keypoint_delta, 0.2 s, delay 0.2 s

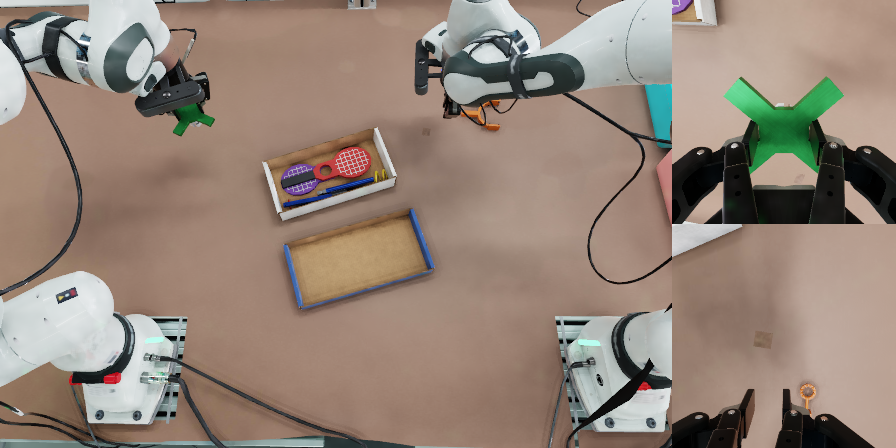R 231 952 620, 2 100 -1, 8 1 100, 28. L -364 847 562, 0 100 -1, -94 -1 -33, 50. Camera 1036, -4 94 33, 100 4 0

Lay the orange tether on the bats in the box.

R560508528492500498498499506 L500500500538500513462500487
